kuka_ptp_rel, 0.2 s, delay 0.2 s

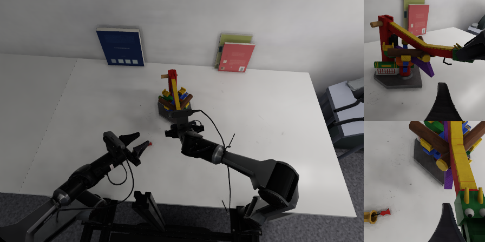R joints 59 91 -66 -46 46 72, 299 -17 196, 68 16 -71, 23 -97 1, 46. L joints -25 43 -13 50 -22 -50, 212 130 227, 72 -66 -20, -66 -75 9, 49. Camera -125 -22 948, 51 1 -86, 5 -100 2

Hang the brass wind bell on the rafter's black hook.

R: PTP_REL {A1 -6.76, A2 -2.23, A3 -3.87, A4 12.69, A5 -2.87, A6 -18.38}
R: GRIP(46.2)
L: PTP_REL {A1 1.76, A2 4.02, A3 -3.00, A4 -6.36, A5 6.64, A6 -4.06}
L: GRIP(49.3)
